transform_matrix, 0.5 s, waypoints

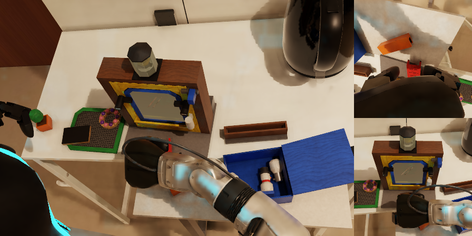R 248 24 45, 36 -6 -93, -26 95 -16, 45, tips -31 55 128, -29 107 123, -56 44 54. L 212 268 170, -16 -32 -94, 91 -41 -2, 31, tips 7 67 131, 4 105 135, 43 41 59. Camera 22 -196 708, 44 27 -86, 21 -96 -20
right matrix: -0.898 -0.258 0.357 0.248 -0.299 0.952 -0.064 0.024 -0.324 -0.164 -0.932 0.045; gripper: 0.045; thumb: -0.031 0.055 0.128; index: -0.029 0.107 0.123; middle: -0.056 0.044 0.054
left matrix: 0.376 0.913 -0.156 0.212 0.857 -0.407 -0.315 0.268 -0.352 -0.015 -0.936 0.170; gripper: 0.031; thumb: 0.007 0.067 0.131; index: 0.004 0.105 0.135; middle: 0.043 0.041 0.059

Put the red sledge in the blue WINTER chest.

right matrix: -0.899 -0.248 0.360 0.262 -0.293 0.953 -0.077 0.022 -0.324 -0.175 -0.930 0.018; gripper: 0.052; thumb: -0.031 0.056 0.128
left matrix: 0.375 0.914 -0.155 0.212 0.858 -0.406 -0.314 0.268 -0.350 -0.015 -0.937 0.170; gripper: 0.028; thumb: 0.007 0.066 0.131; index: 0.004 0.106 0.135
